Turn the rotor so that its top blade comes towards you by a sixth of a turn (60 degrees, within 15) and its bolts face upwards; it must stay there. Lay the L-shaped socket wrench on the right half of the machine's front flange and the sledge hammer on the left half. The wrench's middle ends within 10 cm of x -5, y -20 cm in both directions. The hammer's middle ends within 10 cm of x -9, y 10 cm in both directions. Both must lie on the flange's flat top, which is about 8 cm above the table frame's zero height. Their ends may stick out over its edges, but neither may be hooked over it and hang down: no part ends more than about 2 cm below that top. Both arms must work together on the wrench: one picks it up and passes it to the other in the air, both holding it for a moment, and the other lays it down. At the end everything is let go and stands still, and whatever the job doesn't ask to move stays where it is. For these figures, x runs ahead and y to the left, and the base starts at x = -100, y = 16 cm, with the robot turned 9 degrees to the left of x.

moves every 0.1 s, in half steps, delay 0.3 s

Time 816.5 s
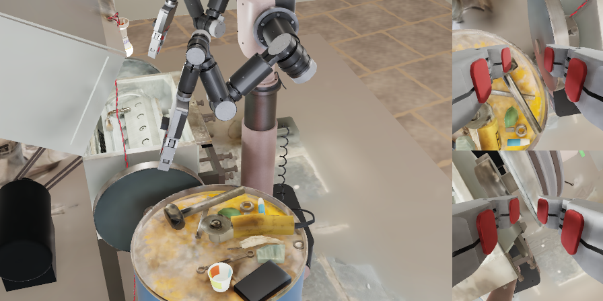C537 R411808840465594505526505596033e470766835 L445791620471596501502500600057e495747633 E490560

B497505479
B498506479
B498506479
B498506479
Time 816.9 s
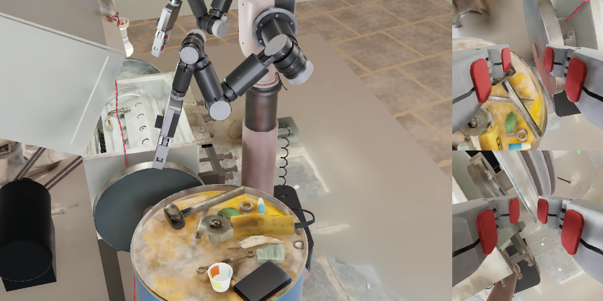C537 R415808844466594506530505595033e474766836 L439791622471596502506500600057e490747633 E490560

B498506479
B498506480
B498506479
B497505479
